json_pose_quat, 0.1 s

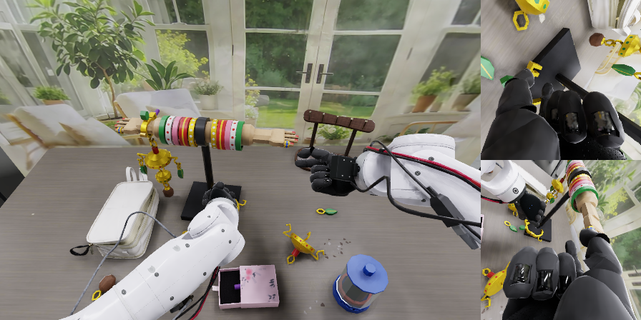R 519 -144 293, 60 79 10, -20 4 98, 21, tips -16 -137 204, -5 -158 197, -10 -117 108, 4 -115 106, 15 -113 97. L 527 60 64, 9 25 -96, 99 -7 8, 26, tips -15 140 197, -4 161 185, -8 129 111, 4 125 96, 20 119 86. Camera 87 -21 690, 73 2 -68, 2 -100 -1
{"right": {"position": [0.519, -0.144, 0.293], "rotation": [0.301, 0.155, 0.654, 0.677], "gripper": 0.021, "thumb": [-0.016, -0.137, 0.204], "index": [-0.005, -0.158, 0.197], "middle": [-0.010, -0.117, 0.108], "ring": [0.004, -0.115, 0.106], "little": [0.015, -0.113, 0.097]}, "left": {"position": [0.527, 0.060, 0.064], "rotation": [0.061, -0.722, -0.679, -0.120], "gripper": 0.026, "thumb": [-0.015, 0.140, 0.197], "index": [-0.004, 0.161, 0.185], "middle": [-0.008, 0.129, 0.111], "ring": [0.004, 0.125, 0.096], "little": [0.020, 0.119, 0.086]}}

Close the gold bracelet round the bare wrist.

{"right": {"rotation": [0.301, 0.155, 0.653, 0.677], "gripper": 0.024, "thumb": [-0.016, -0.138, 0.204], "index": [-0.005, -0.157, 0.197], "little": [0.015, -0.113, 0.096]}, "left": {"position": [0.523, 0.057, 0.065], "rotation": [0.061, -0.769, -0.617, -0.156], "gripper": 0.028, "ring": [0.004, 0.125, 0.097]}}
